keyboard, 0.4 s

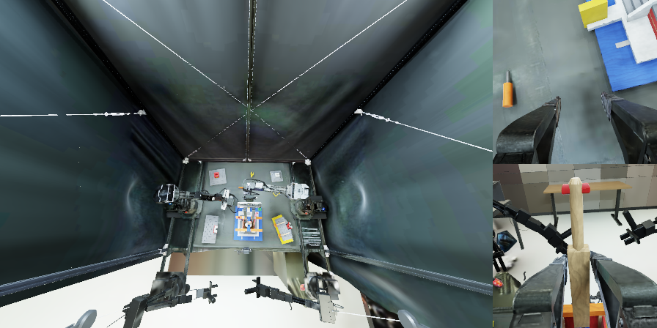R 30 910 50, -1 -2 -100, -100 1 1, 21. L -85 1162 220, 68 74 2, -19 21 -96, 42. Camera 1234, 1 90 43, 100 -1 0

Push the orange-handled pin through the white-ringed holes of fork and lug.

R> x14 L> d4 f13 w57 k4 q1 j2
